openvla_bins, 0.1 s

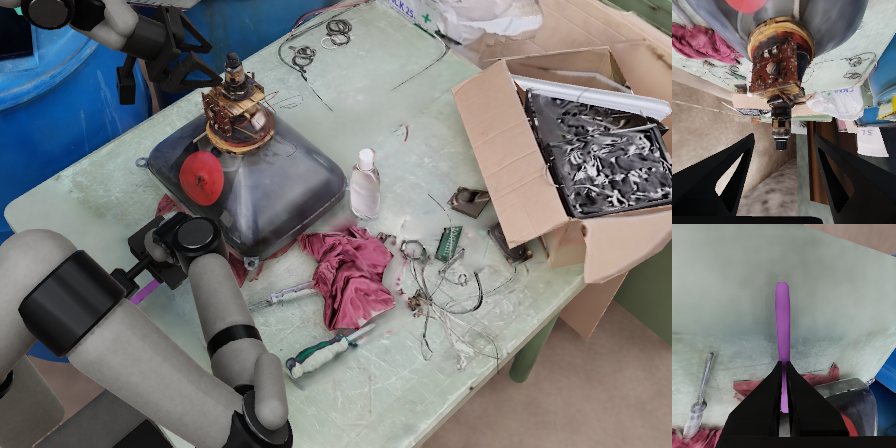R -267 76 1208, -18 41 90, -71 -69 17, 5. L -188 -238 1131, 73 19 66, -30 -78 55, 71. Camera 1086, 0 -58 -82

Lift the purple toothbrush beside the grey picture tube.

128 119 123 143 116 139 0 128 128 128 128 128 128 204
